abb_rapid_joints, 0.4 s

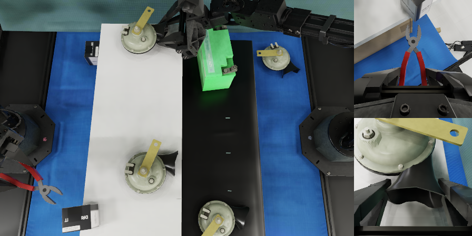R joints -34 12 13 75 28 -90, 238 41 207, 6 87 -48, 100 -6 2, 47. L joints -49 -53 47 7 71 -20, -121 327 227, -25 -37 -89, -86 51 2, 47. Camera -166 -4 811, 28 0 -96, 1 -100 0
T_ROB_R: MoveAbsJ [-34.4,12.3,12.6,75.2,27.8,-90.4], vmax, fine, tool0;
T_ROB_R: g_MoveTo 47.3;
T_ROB_L: MoveAbsJ [-49.4,-53.3,46.9,7.1,70.6,-20.0], vmax, fine, tool0;
T_ROB_L: g_MoveTo 46.9;

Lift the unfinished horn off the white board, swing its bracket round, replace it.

T_ROB_R: MoveAbsJ [-35.0,12.8,12.3,75.6,29.3,-90.6], vmax, fine, tool0;
T_ROB_R: g_MoveTo 68.0;
T_ROB_L: MoveAbsJ [-49.6,-51.3,46.9,7.5,70.5,-20.4], vmax, fine, tool0;
T_ROB_L: g_MoveTo 44.5;
